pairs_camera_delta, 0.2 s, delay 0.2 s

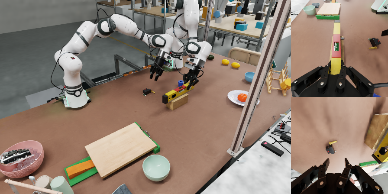R 63 -145 1535, -34 93 14, 55 32 -77, 60. L 306 -73 1454, -43 89 16, -62 -41 67, 33. Camera 857, -1 -84 -55

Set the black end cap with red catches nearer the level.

R: position x=-19 y=+22 z=+37 rotation rx=-2.4 ry=-11.0 rz=+5.9 grip=+1 | L: position x=+1 y=+0 z=+0 rotation rx=+0.0 ry=+0.0 rz=-0.1 grip=-33
